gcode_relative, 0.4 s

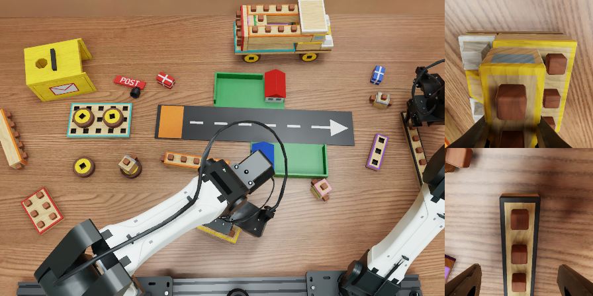R 384 -465 53, 1 0 -100, 6 -100 0, 58. L 164 35 85, 1 0 -100, -91 41 -1, 31. Camera 18 44 908, 34 -2 -94, -3 -100 1

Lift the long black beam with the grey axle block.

T1 G91 G1 X0.0 Y0.0 Z0.0 A0.0 B0.0 C0.0 S58.2
T2 G91 G1 X2.6 Y-7.3 Z1.8 A-1.9 B-0.4 C0.1 S17.3
